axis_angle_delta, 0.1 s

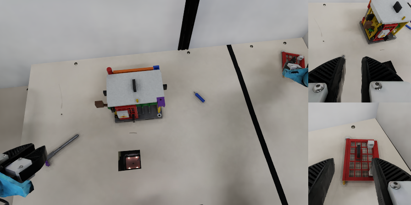R 473 -576 68, 78 -27 -57, -31 -95 2, 54. L 253 232 201, 65 -44 -62, -35 -90 26, 20. Camera 119 -21 686, 41 -5 -91, -13 -99 0

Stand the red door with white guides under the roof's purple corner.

right position: 0.1 -0.5 -0.3; rotation: 0.70 -0.66 -0.26 2.0; gripper: 5.7
left position: 0.0 0.0 0.0; rotation: 0.45 0.14 -0.88 0.1; gripper: 2.2
